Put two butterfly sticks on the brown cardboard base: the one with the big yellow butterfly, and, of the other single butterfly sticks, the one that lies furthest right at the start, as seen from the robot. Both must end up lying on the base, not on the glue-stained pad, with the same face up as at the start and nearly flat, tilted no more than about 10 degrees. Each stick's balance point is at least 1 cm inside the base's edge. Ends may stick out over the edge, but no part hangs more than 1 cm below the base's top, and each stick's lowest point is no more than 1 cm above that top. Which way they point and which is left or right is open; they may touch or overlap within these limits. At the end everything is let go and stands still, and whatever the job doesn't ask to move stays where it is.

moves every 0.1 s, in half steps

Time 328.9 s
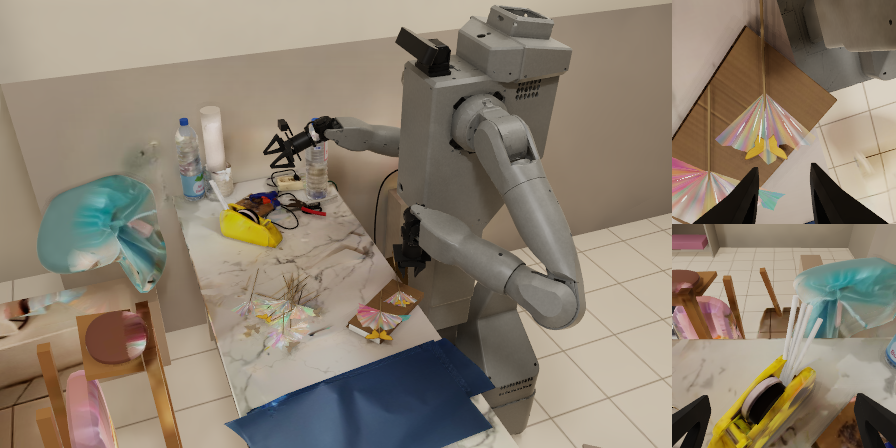C534 R438760721412537469467499594089e583779767 L549800618500599514600500503032e628756536

hold
hold
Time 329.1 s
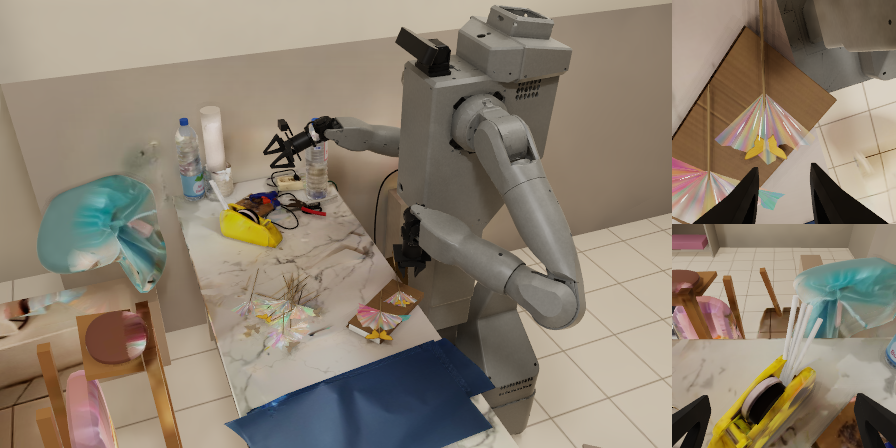C534 R438760721412537469467499594089e583779767 L549800618500599514600500503032e628756536

hold
hold
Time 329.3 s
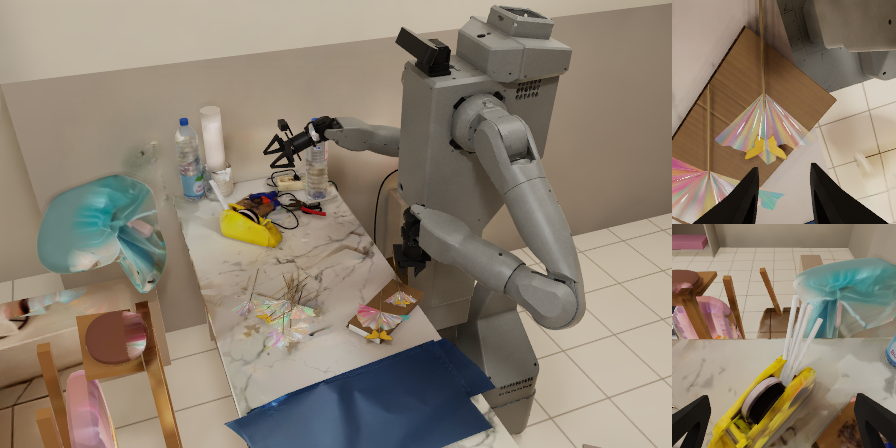C534 R438760721412537469467499594089e583779767 L549800618500599514600500503032e628756536

hold
hold
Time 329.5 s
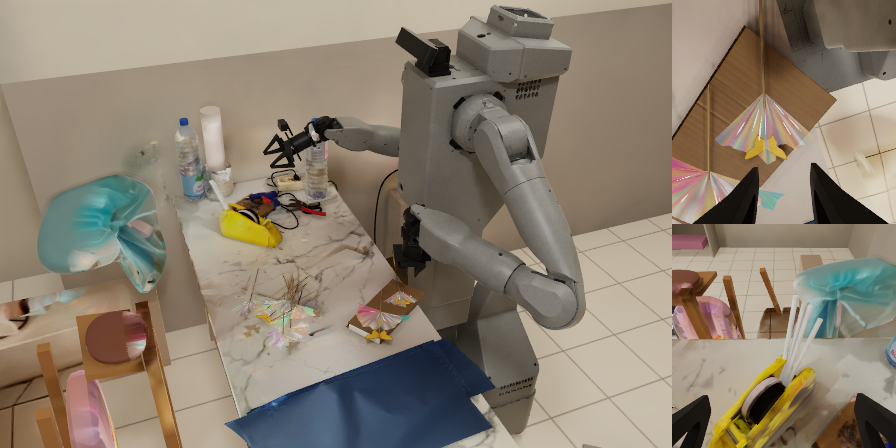C534 R438760721412537469467499594089e583779767 L549800618500599514600500503032e628756536

hold
hold
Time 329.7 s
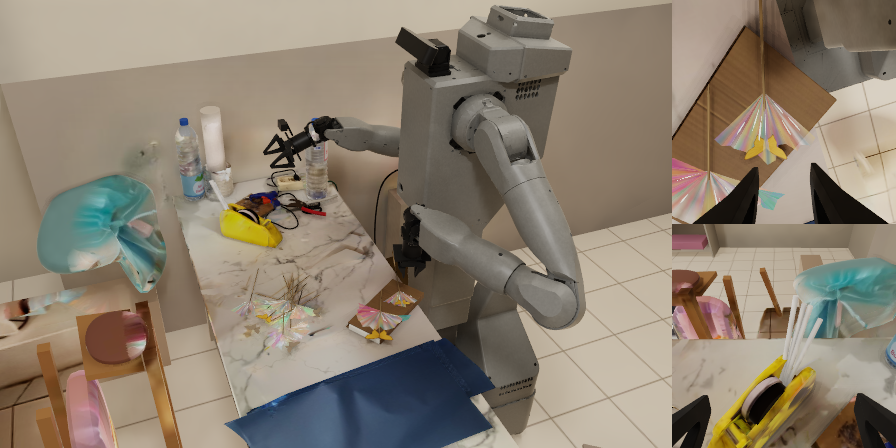C534 R438760721412537469467499594089e583779767 L549800618500599514600500503032e628756536

hold
hold
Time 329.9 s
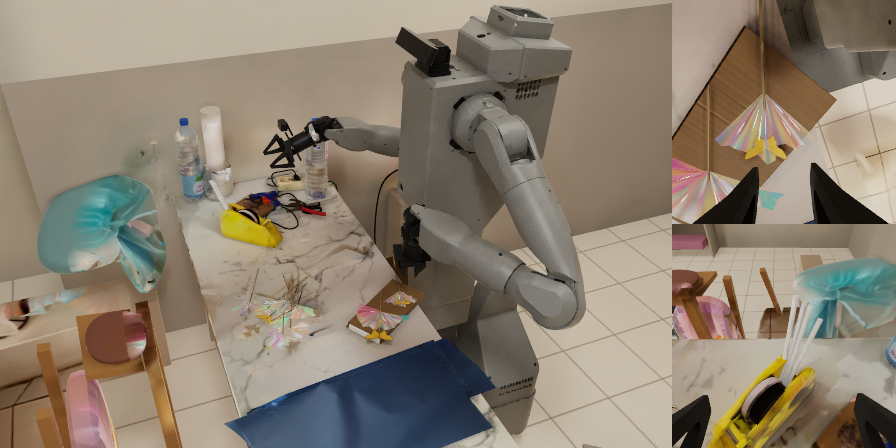C534 R438760721412537469467499594089e583779767 L549800618500599514600500503032e628756536

done
